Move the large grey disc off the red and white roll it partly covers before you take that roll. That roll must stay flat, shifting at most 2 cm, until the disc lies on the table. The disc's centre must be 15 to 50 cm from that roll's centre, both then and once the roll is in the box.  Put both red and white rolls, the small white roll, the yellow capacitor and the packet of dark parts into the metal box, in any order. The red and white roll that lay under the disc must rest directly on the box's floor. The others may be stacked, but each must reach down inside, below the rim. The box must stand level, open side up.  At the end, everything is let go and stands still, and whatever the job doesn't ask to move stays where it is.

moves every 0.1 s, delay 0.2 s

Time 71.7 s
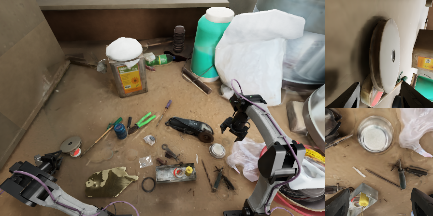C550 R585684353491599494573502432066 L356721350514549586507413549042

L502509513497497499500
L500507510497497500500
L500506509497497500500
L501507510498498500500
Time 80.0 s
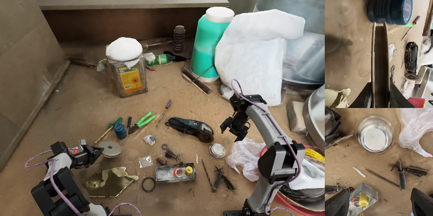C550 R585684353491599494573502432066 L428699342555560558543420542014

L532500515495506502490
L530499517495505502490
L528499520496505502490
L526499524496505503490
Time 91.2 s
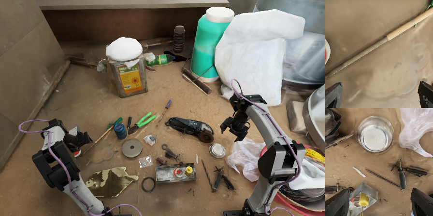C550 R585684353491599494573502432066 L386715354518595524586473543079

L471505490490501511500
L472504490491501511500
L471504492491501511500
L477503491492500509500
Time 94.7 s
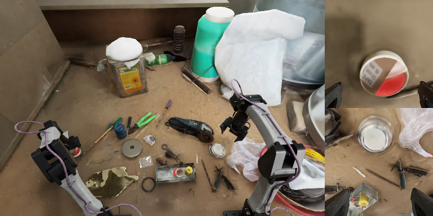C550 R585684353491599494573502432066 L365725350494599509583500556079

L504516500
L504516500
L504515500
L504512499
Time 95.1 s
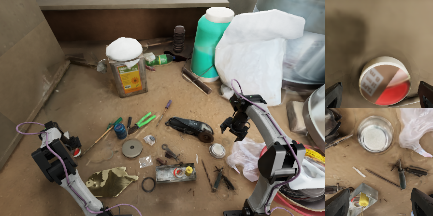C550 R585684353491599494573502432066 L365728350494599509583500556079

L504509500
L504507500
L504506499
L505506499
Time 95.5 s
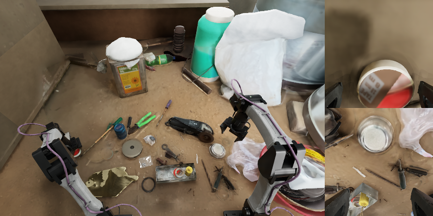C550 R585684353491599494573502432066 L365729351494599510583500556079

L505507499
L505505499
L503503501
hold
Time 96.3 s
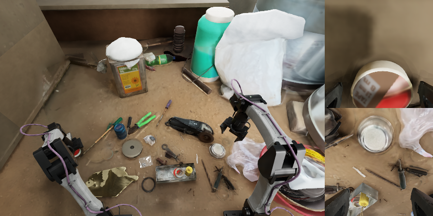C550 R585684353491599494573502432066 L366731351494599509582500557078

L500500499500500500494
L500500499500500500494
L500500499500500500488
L500499500500500500488
L499499500500500500488
L499499500500500500488
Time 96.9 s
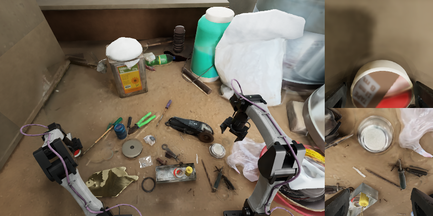C550 R585684353491599494573502432066 L367731350494599509582500557064

L499499500500500500488
L499499500500500501488
L499499500500500501494
L499499500500500501494
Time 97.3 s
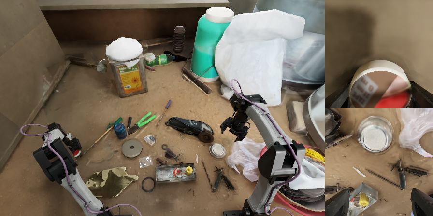C550 R585684353491599494573502432066 L367731350494599509582500557058

L503476496500500500494
L506454493500500500504
L519439488
L531427487502501502500
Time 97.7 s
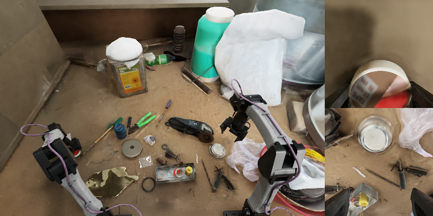C550 R585684353491599494573502432066 L368731349495600507582500557058

L540436488504503503500
L548457487502504501500
L543478487500504499500
L541488487499503499500
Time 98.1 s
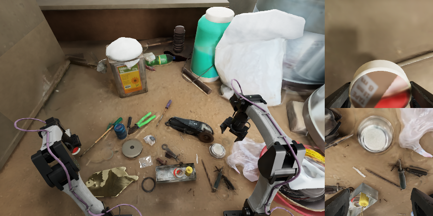C550 R585684353491599494573502432066 L378712346493599510584501554058

L540489488501503500500
L536485491503503501500
L536483495505503502500
L536485496505503502500
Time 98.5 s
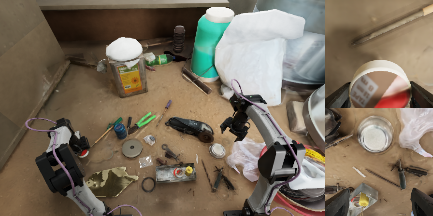C550 R585684353491599494573502432066 L393712340496600506587501549058

L534489495504503502500
L536490495504503501500
L537491494504503501500
L534491495504502501500
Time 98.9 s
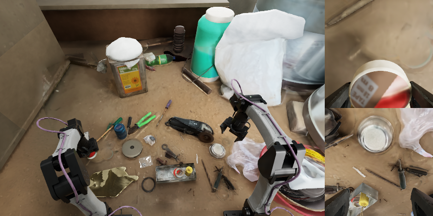C550 R585684353491599494573502432066 L405711338496600506589501545058

L536490495504503501500
L537491494504502501500
L534492493504502501500
L536492493504502501500
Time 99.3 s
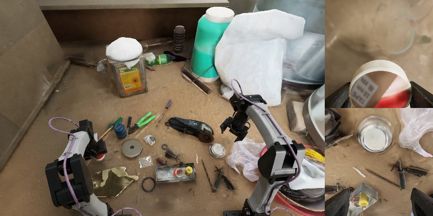C550 R585684353491599494573502432066 L416711336496600507591501540058

L537492493504502501500
L534493494504501501500
L536493493504501501500
L536494492503501500500
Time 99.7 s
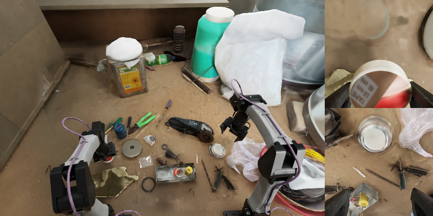C550 R585684353491599494573502432066 L429711333496600507594501535058

L534494493503501500500
L536494493503501500500
L537494492503501500500
L534494492503501500500
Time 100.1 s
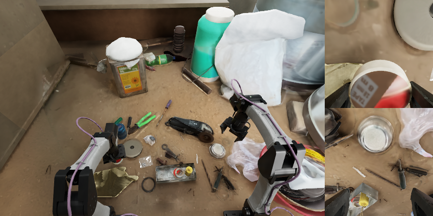C550 R585684353491599494573502432066 L442711330496600508595501530058

L535494491503501500500
L535494491503500500500
L534495491503500500500
L535495491503500499500
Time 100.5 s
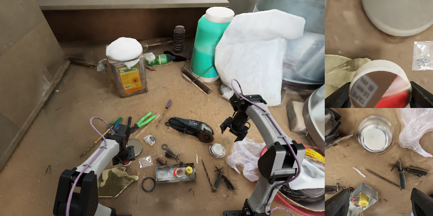C550 R585684353491599494573502432066 L453711328496600509597502525058

L535495490503500500500
L533495491503500500500
L535496492502501500500
L536496494502500499500
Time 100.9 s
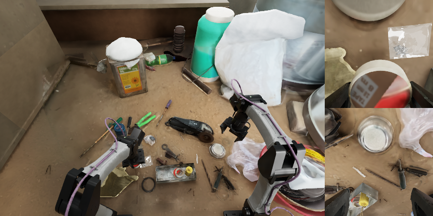C550 R585684353491599494573502432066 L467711324497599510598501520058

L534496496502501499500
L537495496502501499500
L539494497502501499500
L537495497
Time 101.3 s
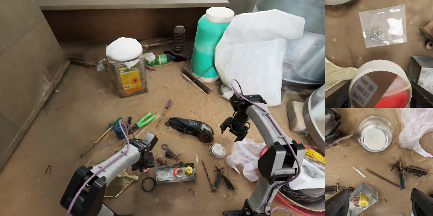C550 R585684353491599494573502432066 L478712321497599510599501515058

L537495495502501500500
L535495494502501500500
L534495494
L522495497
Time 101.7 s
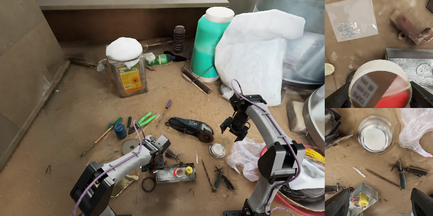C550 R585684353491599494573502432066 L490712319498599511599501511058

L516495498501499500500
L514495498
L515495498501501501500
L515495497
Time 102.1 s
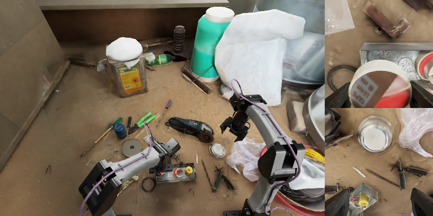C550 R585684353491599494573502432066 L497713318499599511599500511058

L512496498
L509495499
L508495499500500501500
L508495499
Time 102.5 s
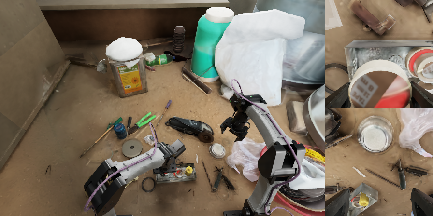C550 R585684353491599494573502432066 L502713316499599512600500509058

L509495498
L506495498
L503495499
L501495500
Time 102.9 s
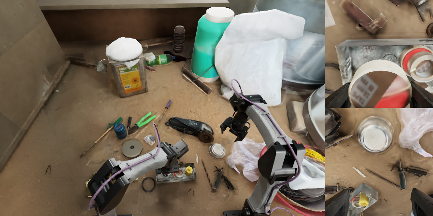C550 R585684353491599494573502432066 L504713316499599511600500508058

L500495500
L500495500
L500495500
L500496501
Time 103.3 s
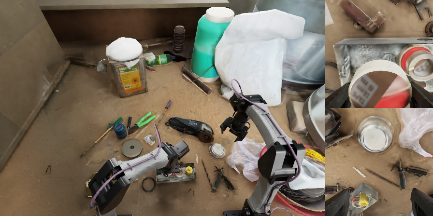C550 R585684353491599494573502432066 L504713316498599511600501509058

L500497500
hold
hold
hold
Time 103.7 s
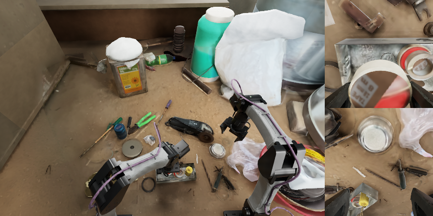C550 R585684353491599494573502432066 L504712316498599511600501509058

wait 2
L499507501501501499500
L498515501
L497523501
L496529500
L498530501
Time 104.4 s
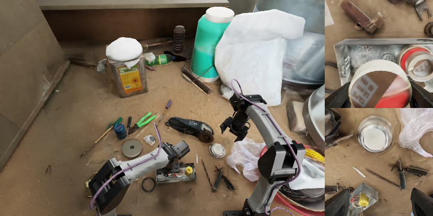C550 R585684353491599494573502432066 L504715316498599512600501509058

L500530502
L501526502
L501519503
L500516502
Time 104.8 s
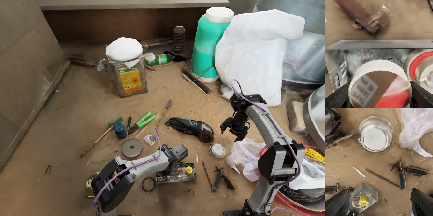C550 R585684353491599494573502432066 L504722315498599512600501509058

L499515502
L497516500
L496517499
L497516499
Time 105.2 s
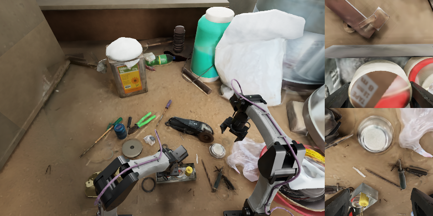C550 R585684353491599494573502432066 L504725316499599513600500509058

L497516499
L497514500
L496512499
L496509499
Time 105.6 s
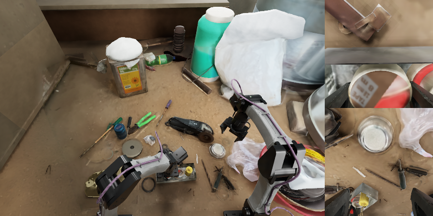C550 R585684353491599494573502432066 L504728316499599513600500509058

L496507499
L495507499
L495507498
L496506498
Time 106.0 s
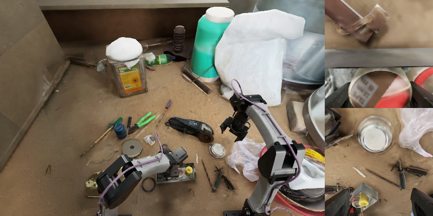C550 R585684353491599494573502432066 L504729316499599513600500509058

L497504499
hold
hold
L500500500500501500514
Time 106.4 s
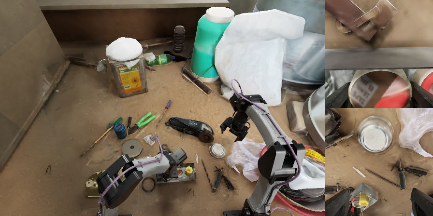C550 R585684353491599494573502432066 L504730316499599512600500508058

L500500500500500500507
hold
hold
hold
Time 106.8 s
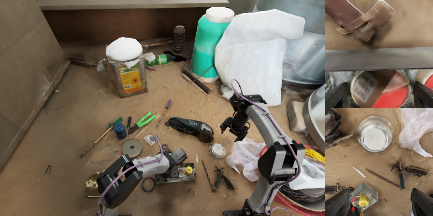C550 R585684353491599494573502432066 L504730316499599513600500507065

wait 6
L500486499
L500472499
L500459500
L502447503
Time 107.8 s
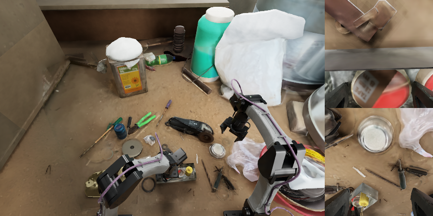C550 R585684353491599494573502432065 L503729315497599511600502507065

L498448512501503498500
L491456519500505499500
L483470527499510500500
L481479529499514501500
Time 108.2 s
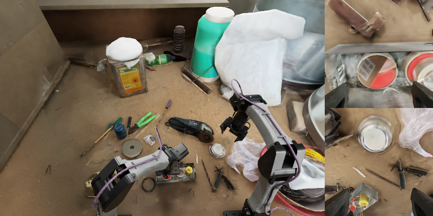C550 R585684353491599494573502432065 L504717319499599513600500506065

L483486530499518500500
L487490531499520499500
L489495532499521499500
L489499532499521499500
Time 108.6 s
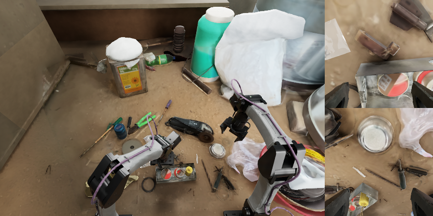C550 R585684353491599494573502432065 L496713329499599513600502496065

L490499533499521498500
L490498534500521498500
L491498536500521498500
L491499535500522498500
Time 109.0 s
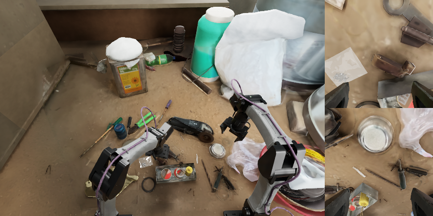C550 R585684353491599494573502432065 L489714341500599511597502477065

L491500535500521498500
L490501534500521497500
L490501534500520497500
L490501534500520497500
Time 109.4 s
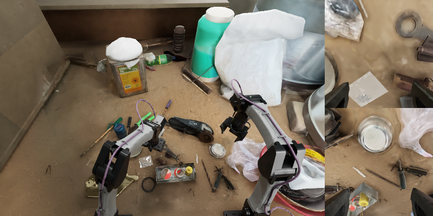C550 R585684353491599494573502432065 L483716353502599511592503461065

L496499523500515497500
L497499520500514498500
L497499518500513498500
L497500521500513497500
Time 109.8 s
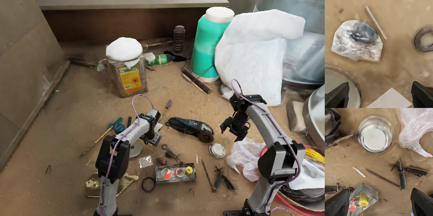C550 R585684353491599494573502432065 L479718361503599510586503449065

L497499516500509497500
L498498513500508497500
L501497511500508497500
L501497512500507497500
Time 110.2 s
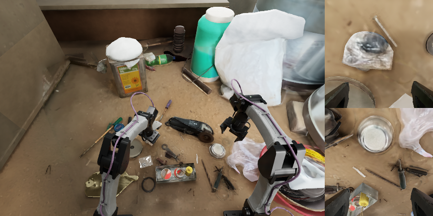C550 R585684353491599494573502432065 L477719365503599510582503443065

L500498512500506497500
L499499511500506497500
L500498511500506497500
L500498511500505497500
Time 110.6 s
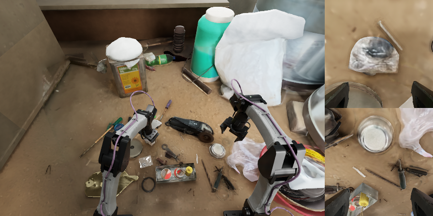C550 R585684353491599494573502432065 L476719368504599509579503438065

L501497509500504497500
L502497506500503496500
L503496504500502496500
L504496504500502496500
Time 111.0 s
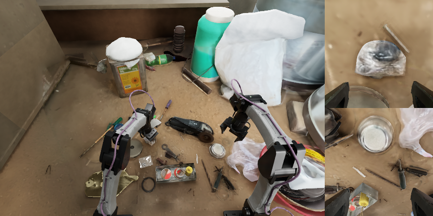C550 R585684353491599494573502432065 L475720370504600509577503436065

L504496504500501497500
L504496504500501497500
L503497503
L502499501
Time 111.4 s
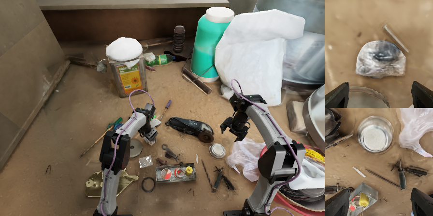C550 R585684353491599494573502432065 L475719371506599509576502436065

hold
hold
hold
hold
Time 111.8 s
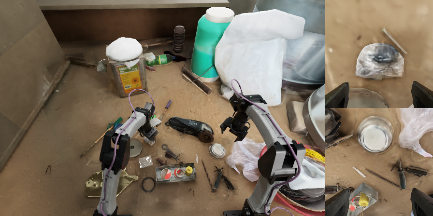C550 R585684353491599494573502432065 L476719371507599509576500435065

hold
L501507501500500500524
L501514502500501500524
L501521503500501500513
L502523502
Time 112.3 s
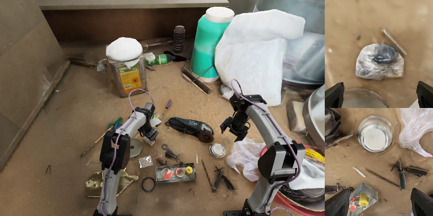C550 R585684353491599494573502432065 L476721371507599508576500435088

L501521501
L500519499
L501516500
L500516499
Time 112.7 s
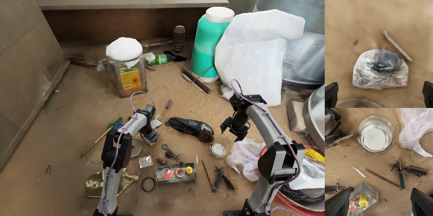C550 R585684353491599494573502432065 L476726372507599508576500435088

L500516499
L500516498
L500515498
L500513498
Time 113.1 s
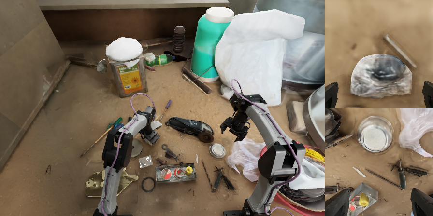C550 R585684353491599494573502432065 L476729372507599508576500435088

L500510497
L500508497
L499507496
L499507496
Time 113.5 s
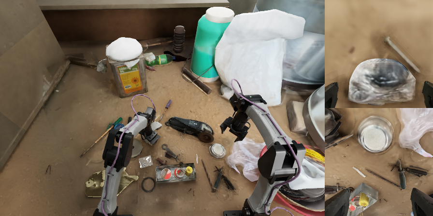C550 R585684353491599494573502432065 L476730372507599509576500435088

L499506496
L500506497
L500504497
L500503498
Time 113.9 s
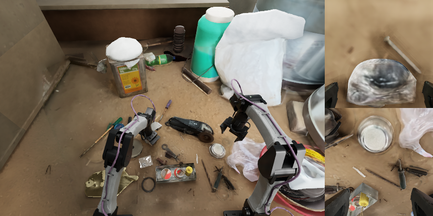C550 R585684353491599494573502432065 L476731372507599508576500435088

hold
hold
hold
hold
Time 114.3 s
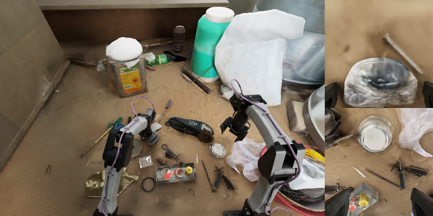C550 R585684353491599494573502432065 L476732371507599508576500435088

hold
L500499500500500500495
L500499500500500500495
L500499500500500500492
L500499500500500500492
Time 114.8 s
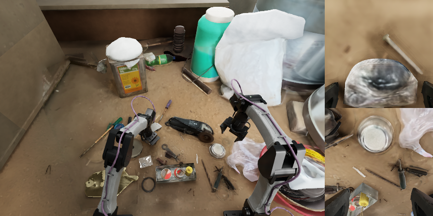C550 R585684353491599494573502432065 L476732371507599508576500435083

L500499500500500500492
L501499500500500500492
L500499500500500500492
L501499501500500500492
